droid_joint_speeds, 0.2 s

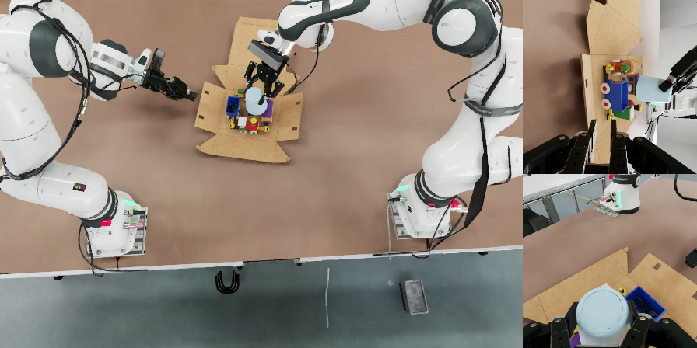R joints 1 43 47 -106 27 131 -110, 346 23 140, -55 54 -64, 73 69 -4, 64. L joints -17 26 7 -133 -75 110 68, 397 245 85, -24 -86 -45, -15 -42 89, 21. Camera -255 16 1139, 31 0 -95, -6 -100 -1

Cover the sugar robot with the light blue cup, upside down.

[-0.02, 0.07, 0.03, 0.02, 0.02, 0.01, -0.07, 0.73, 0.00, 0.07, 0.00, 0.01, -0.05, 0.03, 0.02, 0.77]
